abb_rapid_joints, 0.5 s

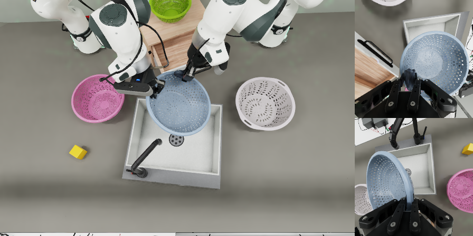R joints 59 10 -19 -108 5 128 51, 483 -93 298, 13 14 -98, -19 -97 -16, 12. L joints -62 4 15 -116 -16 136 -112, 414 34 318, 7 -34 -94, 96 -23 16, 35. Camera 843 23 1026, -34 -3 -94, 1 100 -4
T_ROB_R: MoveAbsJ [58.6,9.5,-18.7,-108.2,4.7,128.3,50.9], vmax, fine, tool0;
T_ROB_R: g_MoveTo 11.8;
T_ROB_L: MoveAbsJ [-61.7,3.5,14.9,-115.7,-15.9,135.8,-112.4], vmax, fine, tool0;
T_ROB_L: g_MoveTo 35.0;

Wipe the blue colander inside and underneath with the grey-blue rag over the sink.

T_ROB_R: MoveAbsJ [58.8,11.5,-18.6,-105.2,2.7,128.1,49.1], vmax, fine, tool0;
T_ROB_R: g_MoveTo 0.0;
T_ROB_L: MoveAbsJ [-55.3,9.9,16.2,-107.8,-27.5,133.5,-100.8], vmax, fine, tool0;
T_ROB_L: g_MoveTo 0.0;
